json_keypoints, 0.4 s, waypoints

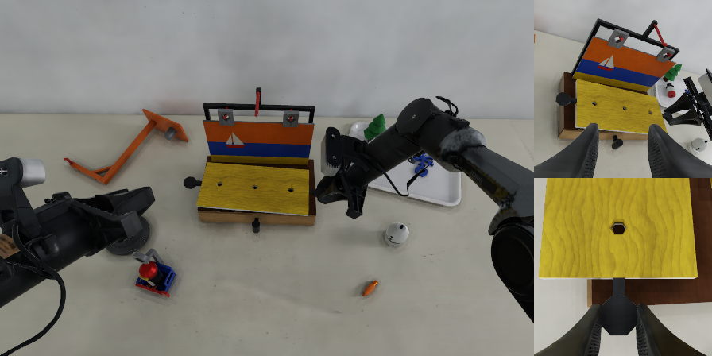R 445 -118 92, 1 53 -85, 100 -5 -2, 24. L 304 159 275, 79 -41 -45, -19 -87 46, 35. Camera 91 -20 628, 58 2 -81, 4 -100 0
{"right": {"points": [443.6, -181.4, 193.6, 423.1, -117.2, 91.9, 466.7, -119.4, 91.1]}, "left": {"points": [209.1, 208.1, 328.7, 299.1, 135.0, 287.3, 309.5, 182.4, 262.3]}}

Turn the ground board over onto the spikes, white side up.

{"right": {"points": [320.8, -160.4, 249.4, 333.7, -65.8, 176.0, 352.6, -72.9, 173.0]}, "left": {"points": [215.6, 151.8, 319.2, 315.5, 79.9, 312.5, 318.9, 110.9, 265.9]}}
